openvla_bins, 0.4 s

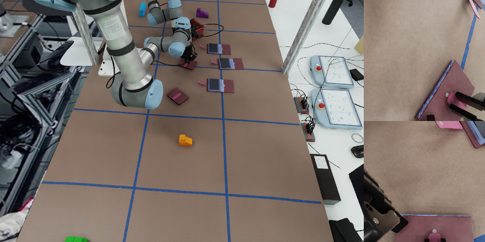R 35 -372 1469, 10 38 92, 90 35 -24, 17. L 4 -411 1499, 16 94 31, 23 27 -93, 0. Camera 1001, 1 -59 -81

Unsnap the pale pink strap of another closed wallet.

125 129 118 181 149 114 0 128 128 128 128 128 128 0
